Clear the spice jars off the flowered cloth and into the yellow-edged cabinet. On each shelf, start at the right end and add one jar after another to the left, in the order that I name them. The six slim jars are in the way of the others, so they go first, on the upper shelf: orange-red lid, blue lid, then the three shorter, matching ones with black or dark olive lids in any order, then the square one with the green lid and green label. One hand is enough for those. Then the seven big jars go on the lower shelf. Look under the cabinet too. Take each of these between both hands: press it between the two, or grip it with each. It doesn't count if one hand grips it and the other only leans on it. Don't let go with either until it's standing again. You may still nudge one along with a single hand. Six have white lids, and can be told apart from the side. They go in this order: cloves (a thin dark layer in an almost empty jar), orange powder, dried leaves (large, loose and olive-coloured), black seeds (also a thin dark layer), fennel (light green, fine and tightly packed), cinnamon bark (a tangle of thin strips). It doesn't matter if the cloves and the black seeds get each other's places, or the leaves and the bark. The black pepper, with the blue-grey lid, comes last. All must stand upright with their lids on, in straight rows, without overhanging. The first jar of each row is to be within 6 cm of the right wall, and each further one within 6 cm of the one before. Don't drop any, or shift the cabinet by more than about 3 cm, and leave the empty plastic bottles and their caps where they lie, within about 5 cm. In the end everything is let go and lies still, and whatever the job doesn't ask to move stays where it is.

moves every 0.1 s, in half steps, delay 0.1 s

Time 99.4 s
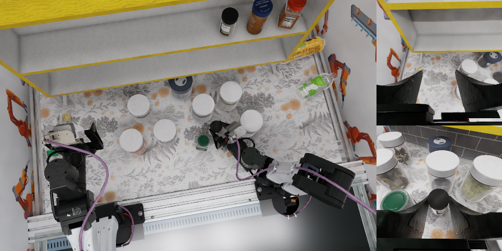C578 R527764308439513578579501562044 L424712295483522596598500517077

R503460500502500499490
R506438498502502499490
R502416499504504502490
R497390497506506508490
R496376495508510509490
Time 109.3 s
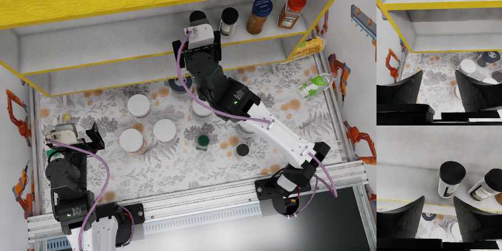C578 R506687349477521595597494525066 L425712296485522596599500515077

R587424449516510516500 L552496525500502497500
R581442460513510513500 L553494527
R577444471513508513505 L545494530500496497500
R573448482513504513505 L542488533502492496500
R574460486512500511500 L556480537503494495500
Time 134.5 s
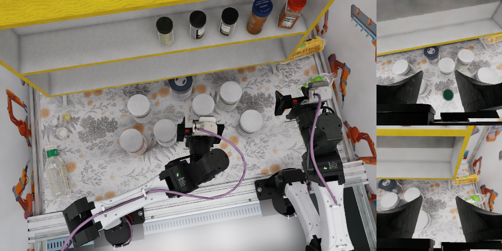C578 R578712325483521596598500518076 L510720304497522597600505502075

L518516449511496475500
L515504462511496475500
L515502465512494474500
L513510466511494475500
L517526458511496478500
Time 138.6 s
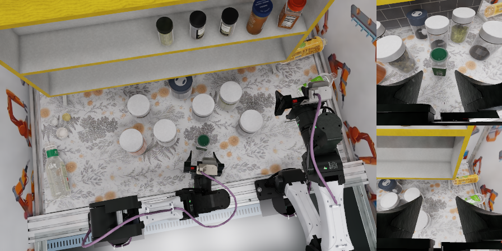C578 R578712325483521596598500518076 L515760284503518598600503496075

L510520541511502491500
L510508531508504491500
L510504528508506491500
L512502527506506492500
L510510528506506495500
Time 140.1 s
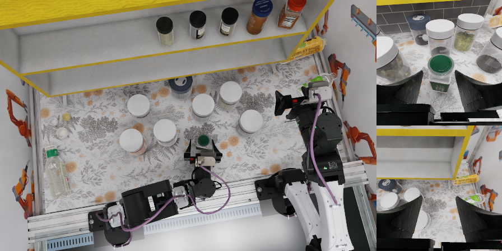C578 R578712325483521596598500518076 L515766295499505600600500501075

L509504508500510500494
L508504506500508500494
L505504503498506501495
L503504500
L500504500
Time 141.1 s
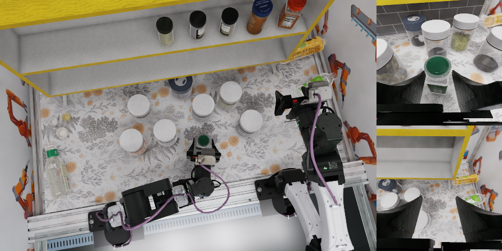C578 R578712325483521596598500518076 L516766296504505600600500496062

hold
hold
L499500498500498500460
L499500498500500500460
L500500500500500500460
L500500500500500500460
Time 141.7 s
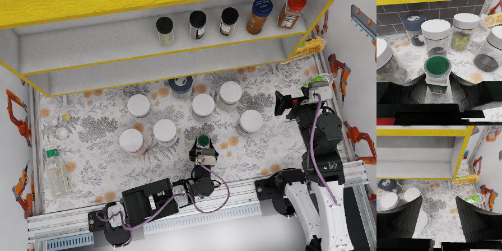C578 R578712325483521596598500518076 L516767296504505600600500496045

L500500500500500500460
L500500500500500500460
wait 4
L500472500
L500444500
L500400500
L503358500
L504328507502498493490
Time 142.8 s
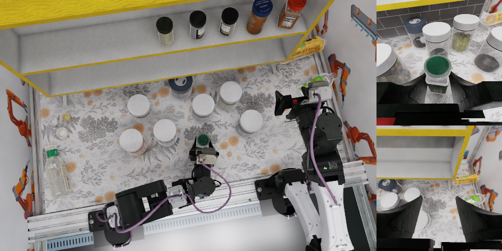C578 R578712325483521596598500518076 L515762296504507600600503496046

L504320515502498493490
L495328525
L483336532
L470342545498498501490
L465342549
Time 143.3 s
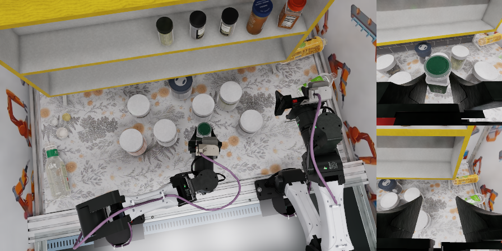C578 R578712325483521596598500518076 L515732301501505600600500499046

L458342553500502500490
L451344553
L442346553502504499490
L434344549502504499490
L425344544503504497490
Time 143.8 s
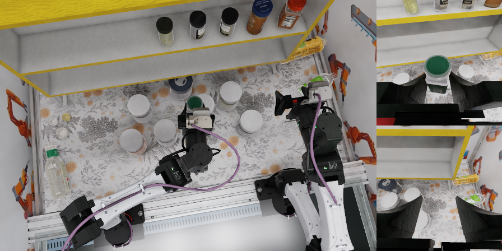C578 R578712325483521596598500518076 L506709314496507600600502504046

L418342539503504497490
L407346532505502496490
L401350527505500496490
L403370517506500495490
L411388511506498495490
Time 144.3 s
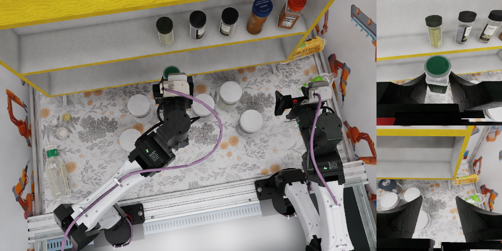C578 R578712325483521596598500518076 L489688326491509599600502509046

L424406505507500496490
L442416499509502495490
L450422499511502494490
L456426497511500494490
L459426497512500493490
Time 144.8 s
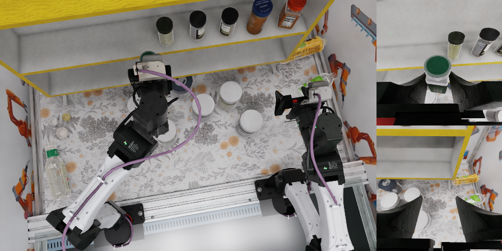C578 R578712325483521596598500518076 L476680331486511598599504514046

L465428498515500493490
L473436499513500494490
L477440498513500494490
L479438497513502494490
L479438497513500494490
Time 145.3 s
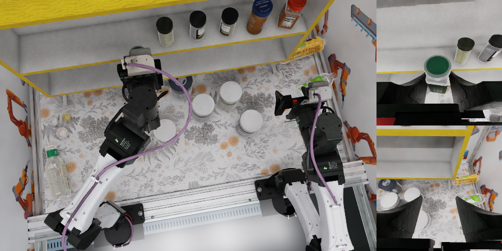C578 R578712325483521596598500518076 L471678332483511598598504517046

L480438498513500494490
L483440498513502494490
L486444496512502493490
L489446493512502493490
L495446491515504493490
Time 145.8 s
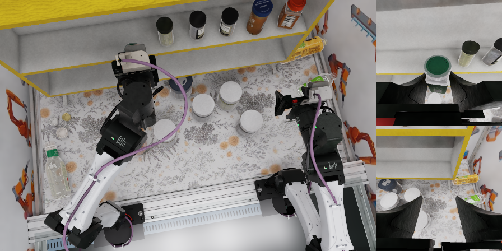C578 R578712325483521596598500518076 L468676334481511598598504519046

L495446491515504493490
L495446491515504493490
L495446491515502493490
L494446489515502493490
L492454491512502493490
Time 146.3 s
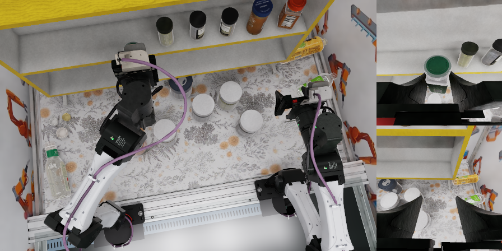C578 R578712325483521596598500518076 L468675334482510598598504518046

L495466491511502494490
L496476493507500496490
L496482493505500496490
L495486491
L496488493
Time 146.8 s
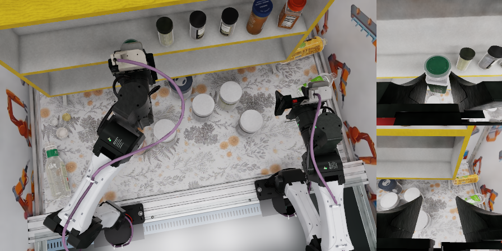C578 R578712325483521596598500518076 L468671334483507598599501517046

L498492494
hold
L501506502
L501508502
L501508502
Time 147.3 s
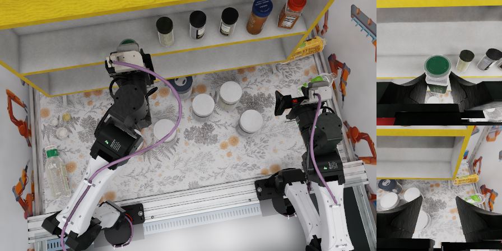C578 R578712325483521596598500518076 L467669333483505598599500517046

L501508502
L501508502
L501508502
L501508502
L501508502
L501508502
L501508502
L498506523
L494506546
L493504570
L497510588
L504518593495504504490
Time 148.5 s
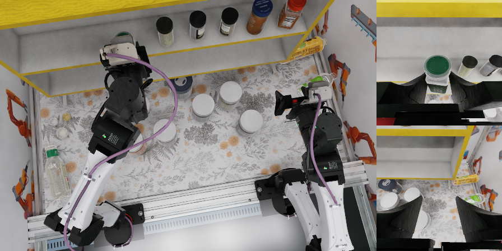C578 R578712325483521596598500518076 L464667338481504598598498519046

L504520590495504504490
L506516565497504503490
L507528546497504503490
L508540532497504503490
L505546532
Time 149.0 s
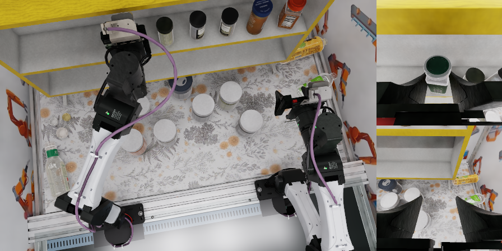C578 R578712325483521596598500518076 L464669350482505598598499518046

L506544529
L505536522
L504524517
L504524515
L500520510
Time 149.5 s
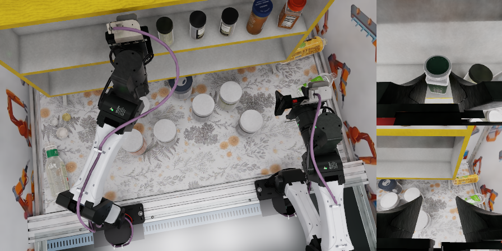C578 R578712325483521596598500518076 L464677353483508598598501517046

L499510506507500499490
L497506503507500499490
L496510501
L497510503
L497510503
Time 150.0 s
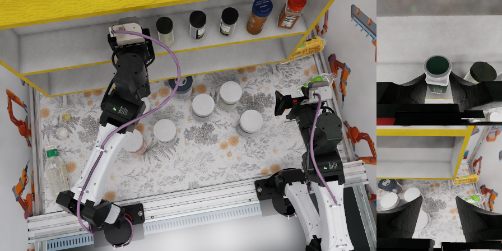C578 R578712325483521596598500518076 L465679353483506598598499517046

L498510504
L497510503
L497510503
L497510503
L497510503
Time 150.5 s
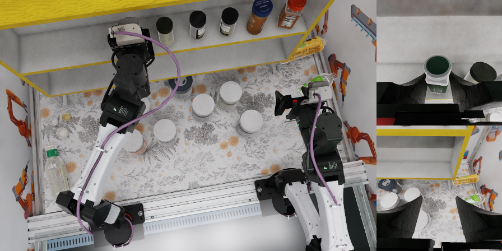C578 R578712325483521596598500518076 L465679353483505598598499517046

L498510501
L498510501
L498512501
L498510501
L498510501
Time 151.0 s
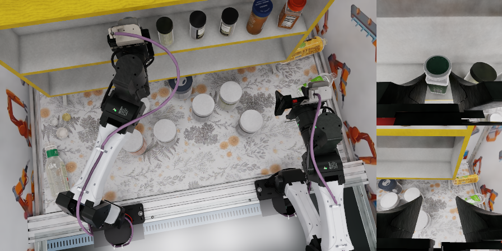C578 R578712325483521596598500518076 L464679353483504598599499517046

L498510501
L498510501
L498510501
L498510501
L498510501
L498510501
L498510501
L498510501
L498510501
L498508501
L498508501
L498508501
L498508501
L498506501498500501522
L500502500498500501522
L503500479498500501520
L516482456
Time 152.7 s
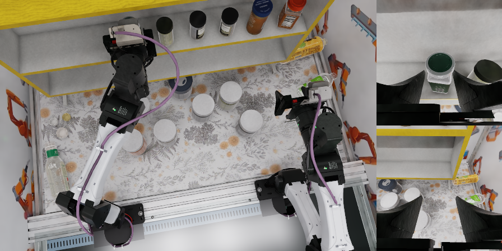C578 R578712325483521596598500518076 L463682353482507598598502518065

L524470431506502495500
R500500500499500498500 L524446413514502491500
R500502497497494497500 L534438402520504489500
R500504497496488495500 L539446403521506488500
R498504494496486495500 L536458424520504489500
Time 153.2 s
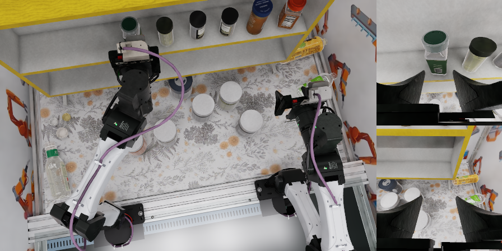C578 R579712325482521596598500518076 L467685342485512598599506515066

R494506489494478492500 L548472442520506489506
R487508487491470489500 L556480452522508489506
R489510486490466488500 L567486450524512488500
R484504487492468491500 L551468461524510485500
R480508485492466491512 L550460467527510483513
